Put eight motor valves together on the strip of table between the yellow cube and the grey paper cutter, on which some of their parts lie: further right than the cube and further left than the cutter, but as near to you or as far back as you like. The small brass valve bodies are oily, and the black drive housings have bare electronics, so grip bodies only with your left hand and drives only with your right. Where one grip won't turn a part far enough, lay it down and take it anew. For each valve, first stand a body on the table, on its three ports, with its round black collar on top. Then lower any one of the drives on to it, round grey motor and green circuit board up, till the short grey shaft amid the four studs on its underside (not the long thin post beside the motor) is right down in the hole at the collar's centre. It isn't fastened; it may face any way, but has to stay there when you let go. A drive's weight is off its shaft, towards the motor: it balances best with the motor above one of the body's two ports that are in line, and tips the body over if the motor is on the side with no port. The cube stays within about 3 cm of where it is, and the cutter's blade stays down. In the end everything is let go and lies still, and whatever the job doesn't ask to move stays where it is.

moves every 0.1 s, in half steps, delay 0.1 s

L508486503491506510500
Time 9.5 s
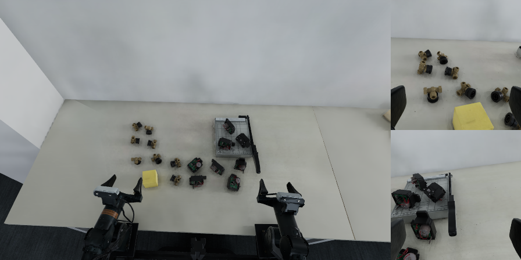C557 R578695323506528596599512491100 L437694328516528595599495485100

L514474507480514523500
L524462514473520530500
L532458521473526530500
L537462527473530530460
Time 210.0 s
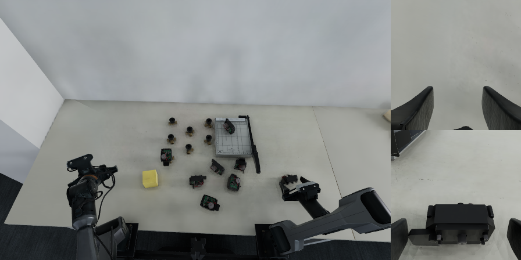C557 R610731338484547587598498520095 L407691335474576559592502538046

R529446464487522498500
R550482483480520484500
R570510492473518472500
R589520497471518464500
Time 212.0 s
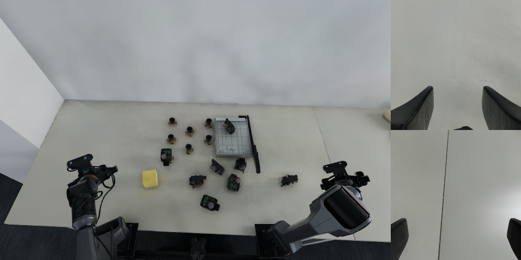C557 R659714335554570546579439499095 L407691335474576559592502538046

R483462510463530504500
R449484514463526519500
R423498513467518528500
R414506510470512530500
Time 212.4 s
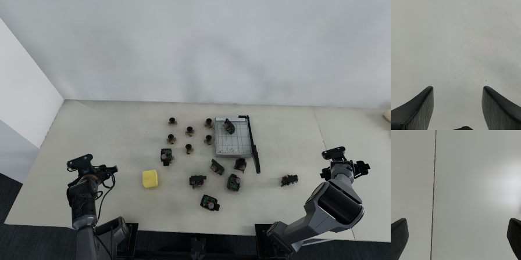C557 R659708338560576525579438499095 L407691335474576559592502538046

R423510506475506526500
R422510505478502526500
R417508505479500527500
R417506505479498527500
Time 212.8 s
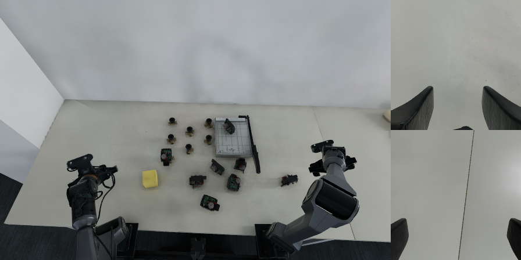C557 R644710342547588511588453505095 L407691335474576559592502538046

R413504504479496527500
R411502503478494529500
R412500501481494528500
R412500498481492528500
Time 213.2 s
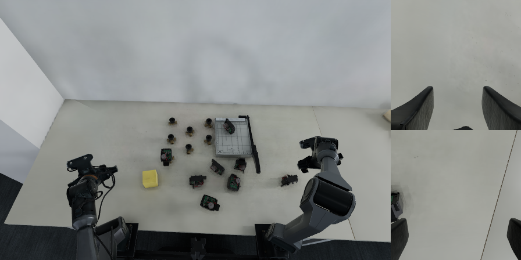C557 R630710344533594504594467512095 L407691335474576559592502538046

R417500495480492525500
R427498494482492524500
R441498494485494519500
R455506491484496516500
